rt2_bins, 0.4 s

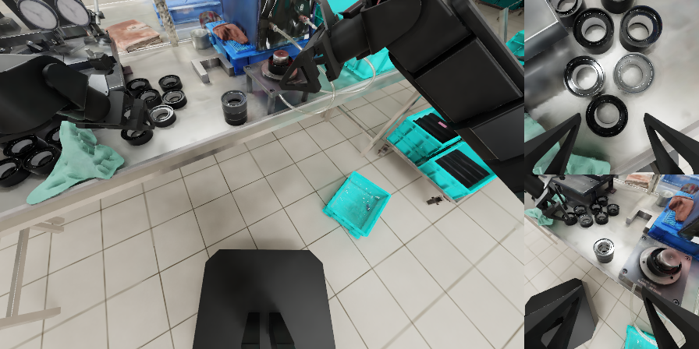R 567 -37 151, 32 67 -67, 91 -42 0, 85. L 523 342 45, 42 -1 -91, -3 -100 0, 89. Base. Camera 219 27 343, 49 -1 -87, 1 -100 2

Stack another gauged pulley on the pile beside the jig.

0 128 128 128 128 128 128 37 127 131 128 128 128 128 23 128 128 128
